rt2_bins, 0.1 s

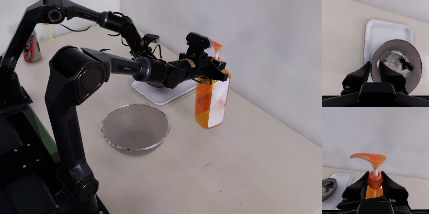R 497 -233 265, 96 12 -25, 12 -99 0, 34. L 506 125 59, 41 -10 -91, 10 -98 15, 27. Camera -127 -798 763, 46 62 -63, 81 -59 1

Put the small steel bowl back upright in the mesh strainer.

0 128 128 128 128 128 128 255 128 128 128 128 128 128 196
